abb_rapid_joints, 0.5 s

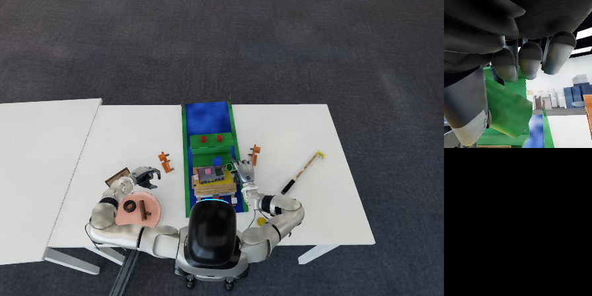R joints -54 -54 93 -15 14 39 -58, 350 -65 121, 52 43 -74, -78 -11 -61, 35, tips -14 -74 126, -14 -122 125, -1 -83 78, 13 -85 73, 29 -88 66. L joints -29 97 -63 6 -24 -25 -10, 263 230 121, -11 -70 -70, 99 -15 -1, 30, tips 20 69 134, 19 111 132, 19 80 82, 32 83 74, 44 86 63. Camera -161 -29 1119, 51 1 -86, 5 -100 2
T_ROB_R: MoveAbsJ [-54.1,-54.5,92.8,-15.0,13.9,39.3,-57.7], vmax, fine, tool0;
T_ROB_R: g_MoveTo 35.0;
T_ROB_R: Set_thumb [-13.6,-73.8,125.5];
T_ROB_R: Set_index [-13.9,-121.6,124.7];
T_ROB_R: Set_middle [-1.3,-82.5,78.0];
T_ROB_R: Set_ring [13.1,-84.5,73.4];
T_ROB_R: Set_little [28.5,-88.1,66.2];
T_ROB_L: MoveAbsJ [-28.6,96.6,-62.7,6.1,-23.5,-24.6,-9.8], vmax, fine, tool0;
T_ROB_L: g_MoveTo 29.6;
T_ROB_L: Set_thumb [20.1,68.7,134.0];
T_ROB_L: Set_index [18.6,111.2,132.5];
T_ROB_L: Set_middle [19.5,80.0,82.4];
T_ROB_L: Set_ring [32.2,82.6,74.4];
T_ROB_L: Set_little [44.3,85.6,63.1];

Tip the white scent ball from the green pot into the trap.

T_ROB_R: MoveAbsJ [-57.9,-51.6,93.8,-16.5,10.6,45.7,-55.8], vmax, fine, tool0;
T_ROB_R: g_MoveTo 0.0;
T_ROB_R: Set_thumb [-13.7,-73.7,125.6];
T_ROB_R: Set_index [-13.8,-121.2,124.7];
T_ROB_L: g_MoveTo 33.5;
T_ROB_L: Set_thumb [20.3,69.6,133.7];
T_ROB_L: Set_index [18.7,110.4,132.2];
